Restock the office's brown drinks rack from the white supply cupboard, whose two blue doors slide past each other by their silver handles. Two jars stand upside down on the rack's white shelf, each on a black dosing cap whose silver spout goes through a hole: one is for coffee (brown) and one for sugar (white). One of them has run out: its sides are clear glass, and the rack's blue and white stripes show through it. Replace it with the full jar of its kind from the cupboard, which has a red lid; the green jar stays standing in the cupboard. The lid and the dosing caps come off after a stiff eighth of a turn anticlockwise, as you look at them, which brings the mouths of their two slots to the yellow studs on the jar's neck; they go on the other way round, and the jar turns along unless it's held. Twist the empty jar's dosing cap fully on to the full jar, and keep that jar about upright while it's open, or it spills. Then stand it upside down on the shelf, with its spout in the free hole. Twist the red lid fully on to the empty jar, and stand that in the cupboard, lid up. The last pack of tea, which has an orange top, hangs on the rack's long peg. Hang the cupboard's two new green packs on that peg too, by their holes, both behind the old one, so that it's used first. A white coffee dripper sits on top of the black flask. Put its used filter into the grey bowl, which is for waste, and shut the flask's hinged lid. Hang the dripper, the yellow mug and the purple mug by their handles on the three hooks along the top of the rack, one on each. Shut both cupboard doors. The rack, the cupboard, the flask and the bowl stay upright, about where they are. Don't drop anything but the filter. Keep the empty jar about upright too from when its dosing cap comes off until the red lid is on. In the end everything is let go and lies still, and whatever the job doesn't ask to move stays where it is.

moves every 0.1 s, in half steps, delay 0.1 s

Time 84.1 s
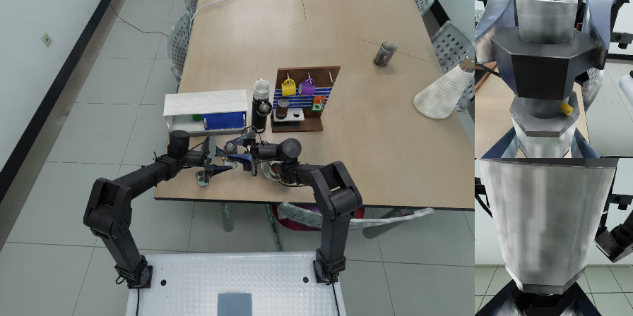C560 R488672357401484496503503400044 L493692357598521503503501400044

hold
R501502502499498498490
R500514500
R500528500
R499534498
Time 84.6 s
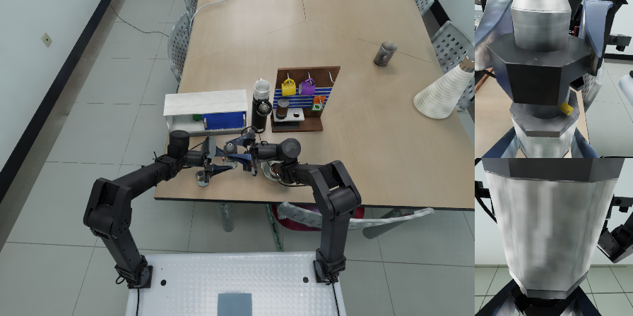C560 R488674358401484496503502400044 L493692357598521503503501400044

R499534498
R499524498 L501498498
R501508498
R501506498 L501498498
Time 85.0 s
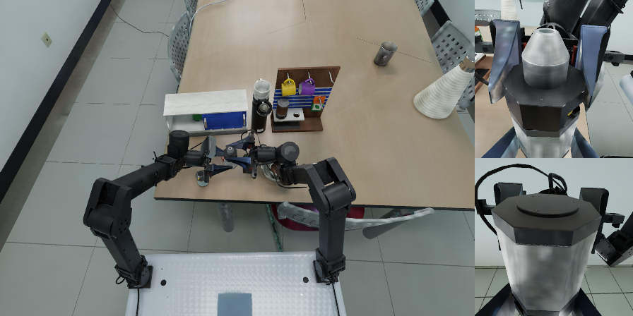C560 R488678357401484496504503400044 L493692357598521503503501400044

R502506499
R500506500
R500506500
R499506498
R499506498
R500506500
R500504500
R499504498
R499504498
R500504500
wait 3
R500502500498506501490 L502498499499494498490
R500502500498512501490 L500498500499488498490
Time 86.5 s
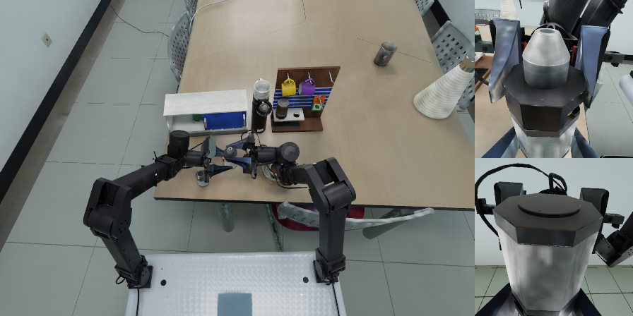C560 R488678357401485496504502400044 L493693357598521504504500400044

R501498504501522502490 L501494502501478498490
R501492510503532503490 L500488506503472497490
R501492512503536503490 L499488511503466497490
R502492514501538504490 L499488513504464499490
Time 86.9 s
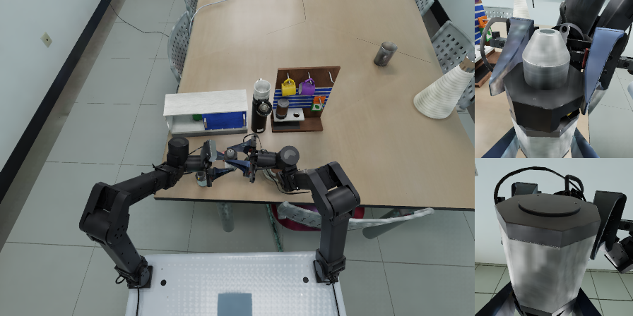C560 R488679357402485510490501401044 L493694356596521517518499402044

R502492514501538504490 L499486513504464499490
R502492514501538502490 L499488513503464497490
R502492514501532502490 L499488513505470497490
R503492512502526501490 L499488513505476497490
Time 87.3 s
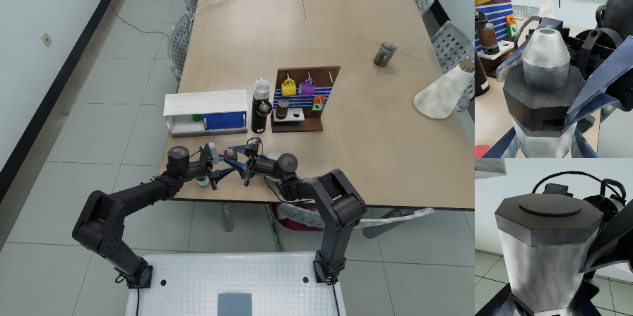C560 R488679358405485529471501404044 L493694356591522535536499407044

R503492510502516501490 L500488508505484497490
R502492508502510501490 L500488508505490497490
R502492506501506502490 L500488506504494499490
R503492505501506504490 L500488506504496499490
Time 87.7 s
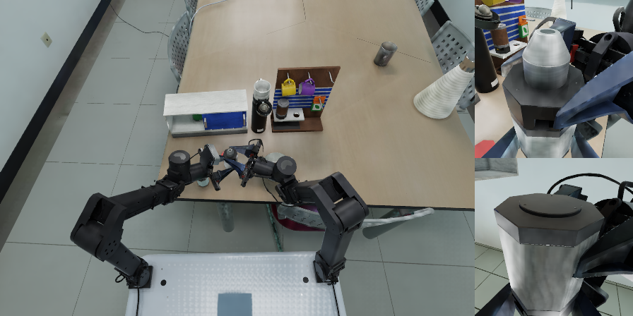C560 R488679358407485533466501406044 L492694357589522540541499409044

R503492505 L500488506
R503492505 L500490506504496499490
R502494506 L500490506
R502496506 L500492506
